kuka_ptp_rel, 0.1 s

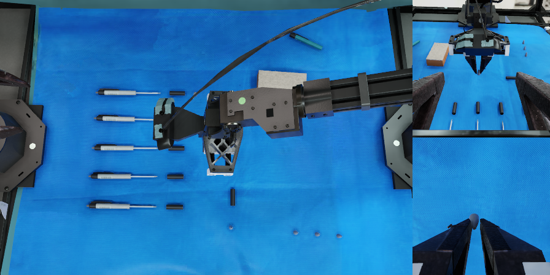R joints 1 23 0 0 62 0, -6 -4 63, -1 8 -100, 100 1 -1, 7. L joints 1 -89 68 -3 25 1, -5 286 289, -2 -100 -6, -100 1 4, 63. Camera -167 20 769, 24 -1 -97, 0 -100 1

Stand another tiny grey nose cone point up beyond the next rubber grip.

R: PTP_REL {A1 -1.70, A2 2.84, A3 -3.24, A4 -0.11, A5 0.21, A6 -1.52}
R: GRIP(0.0)
